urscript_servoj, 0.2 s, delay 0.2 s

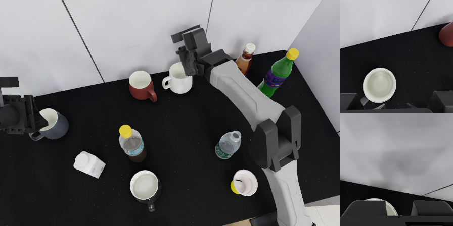R joints 11 141 130 -34 9 0, 611 -208 84, 72 -1 -70, 9 -99 11, 7. L joints 6 124 122 -58 23 19, 500 306 152, 51 -33 -80, -37 -92 15, 36. Camera 152 1 749, 41 -12 -90, -28 -96 0
servoj([0.1995, 2.4691, 2.2763, -0.5935, 0.1545, -0.0084]) # right
rq_move(232) # right
servoj([0.1038, 2.1625, 2.1320, -1.0102, 0.3956, 0.3330]) # left
rq_move(129) # left

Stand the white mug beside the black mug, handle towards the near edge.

servoj([0.2003, 2.4624, 2.3791, -0.6505, 0.1573, 0.0022]) # right
rq_move(255) # right
rq_move(131) # left
